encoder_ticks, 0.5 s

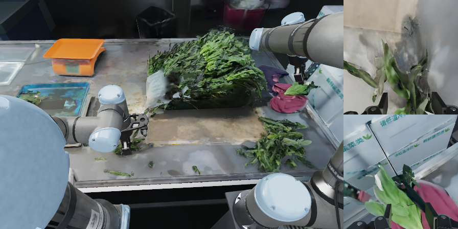R joints -102 -110 -98 -64 57 -246, 509 -703 152, -15 -52 -84, -82 54 -18, 49. L joints -97 -87 -144 -39 90 78, 308 136 23, 0 1 -100, -100 -9 0, 61. Camera -113 5 725, 63 -8 -77, -12 -99 1
884,792,933,1319,2697,-751,49,948,1061,414,1600,3076,2931,61

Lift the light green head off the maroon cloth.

820,795,928,1456,2846,-1321,50,948,1059,414,1601,3076,2931,61
